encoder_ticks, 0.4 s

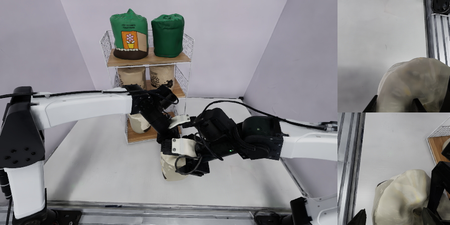R joints 66 83 65 -31 -6 -27, 144 -29 187, 16 64 -75, 98 1 22, 66. L joints -54 114 100 -49 30 24, 220 -33 168, -17 -60 -79, -98 -1 22, 38. Camera -87 6 590, 76 0 -66, 2 -100 2
2802,2991,2783,1700,1976,1746,66,1434,3348,3187,1485,2391,2319,38

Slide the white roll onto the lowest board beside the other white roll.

2804,3009,2747,1744,1978,1760,66,1434,3348,3187,1486,2391,2319,35
